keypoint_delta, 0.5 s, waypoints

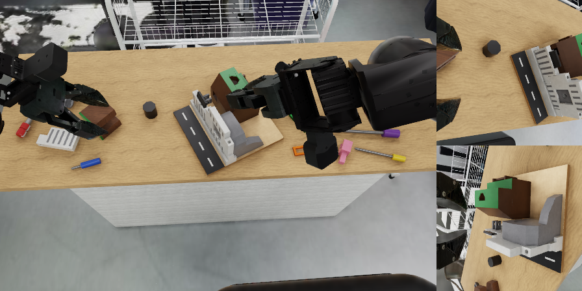R 46 540 393, -43 72 54, -82 -7 -57, 30. L -252 629 385, 55 82 15, 13 10 -99, 61. Camera 827, 0 89 45, 100 0 0

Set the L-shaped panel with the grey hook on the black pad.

R500500500504501503496500497 L453496503357537457403550473
